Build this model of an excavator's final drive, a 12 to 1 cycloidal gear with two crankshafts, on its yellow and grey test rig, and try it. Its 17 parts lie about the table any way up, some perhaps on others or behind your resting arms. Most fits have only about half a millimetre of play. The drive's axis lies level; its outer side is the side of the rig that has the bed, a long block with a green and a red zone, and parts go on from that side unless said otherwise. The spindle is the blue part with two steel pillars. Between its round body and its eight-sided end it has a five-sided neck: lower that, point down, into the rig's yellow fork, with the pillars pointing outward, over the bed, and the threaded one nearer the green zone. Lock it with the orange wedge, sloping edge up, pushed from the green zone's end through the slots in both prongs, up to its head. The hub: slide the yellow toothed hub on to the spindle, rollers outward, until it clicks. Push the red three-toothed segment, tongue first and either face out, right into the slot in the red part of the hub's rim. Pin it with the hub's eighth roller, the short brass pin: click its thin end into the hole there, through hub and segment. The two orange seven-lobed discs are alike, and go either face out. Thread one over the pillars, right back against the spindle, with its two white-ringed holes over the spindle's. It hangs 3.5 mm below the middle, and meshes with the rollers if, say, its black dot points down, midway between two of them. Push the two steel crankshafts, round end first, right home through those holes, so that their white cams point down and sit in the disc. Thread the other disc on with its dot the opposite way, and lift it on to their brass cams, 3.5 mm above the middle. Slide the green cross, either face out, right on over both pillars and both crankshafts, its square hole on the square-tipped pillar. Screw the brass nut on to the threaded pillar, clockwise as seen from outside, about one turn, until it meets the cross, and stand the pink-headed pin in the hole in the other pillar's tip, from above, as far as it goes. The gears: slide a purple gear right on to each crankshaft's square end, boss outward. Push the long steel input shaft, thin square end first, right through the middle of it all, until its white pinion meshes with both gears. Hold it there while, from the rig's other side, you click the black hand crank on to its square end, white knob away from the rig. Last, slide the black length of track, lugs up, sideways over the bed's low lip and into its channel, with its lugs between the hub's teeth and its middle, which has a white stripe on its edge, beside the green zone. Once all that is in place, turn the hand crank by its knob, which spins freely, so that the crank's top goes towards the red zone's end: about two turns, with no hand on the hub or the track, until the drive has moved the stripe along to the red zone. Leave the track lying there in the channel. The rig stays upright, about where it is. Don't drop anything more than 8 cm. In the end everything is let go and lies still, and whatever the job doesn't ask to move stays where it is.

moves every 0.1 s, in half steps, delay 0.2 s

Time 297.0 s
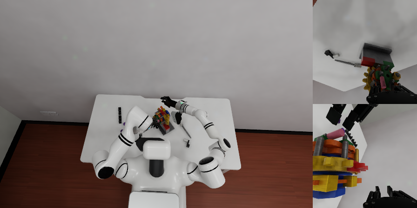C560 R502783420429540558475409533023e581749323 L493792380541576551422500562028e478679331

L490476489
L497490499
hold
hold
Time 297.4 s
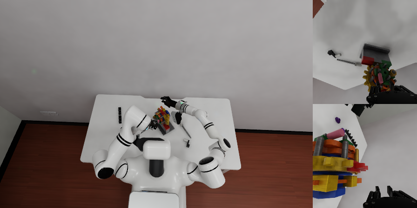C560 R502783420429540558475409533023e581749323 L491787377541576551422500562028e477676330

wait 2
L474516502496500502496
L450532503494500505500
L436542506492500506500
L462526504
L459526503495498503500
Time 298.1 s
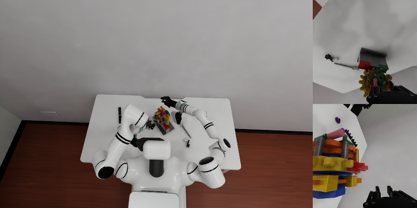C560 R502783420429540558475409533023e581749323 L483792378539578549422499563025e473678334

L450534503493500504500
L436542506492500506500
L459528503
L458528501495500503500
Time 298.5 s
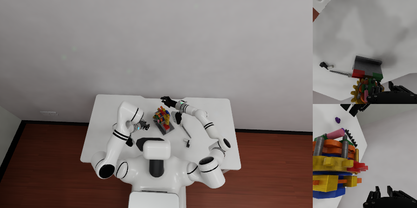C560 R502783420429540558475409533023e581749323 L473798379537581545423500563025e467682341

L448534504493500504500
L436540506494498505500
L461526502
L460528500496500505500e463514516
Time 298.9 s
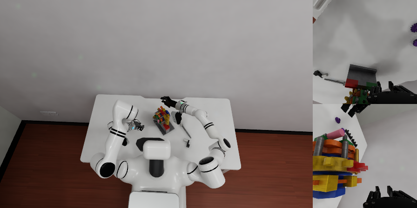C560 R502783420429540558475409533023e581749323 L464805380534584542423500564025e460687346

L448534504494502505500e454518519
L435540504492500506500
L456528502495498503500
L458528501495500503500
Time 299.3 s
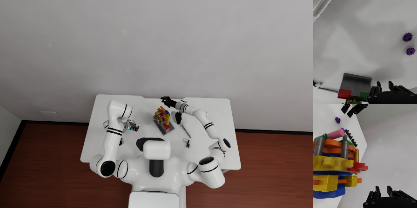C560 R502783420429540558475409533023e581749323 L455810380532586539424499564025e453691349

L447534502494500505500
L432542503493500508500
L460528500495500503500
L458528501495500503500
